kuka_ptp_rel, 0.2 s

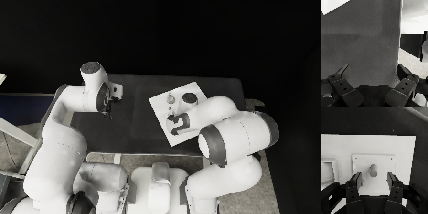R joints 19 -1 -1 -162 3 161 124, 356 -138 84, 1 2 -100, -44 90 1, 49. L joints 0 -41 -1 -154 -1 113 45, 329 243 318, 1 0 -100, -100 0 -1, 85. Camera -122 -15 1177, 48 1 -88, 3 -100 1

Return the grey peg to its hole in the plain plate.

R: PTP_REL {A1 0.28, A2 1.57, A3 -0.28, A4 0.23, A5 0.23, A6 1.26, A7 -0.22}
R: GRIP(49.0)
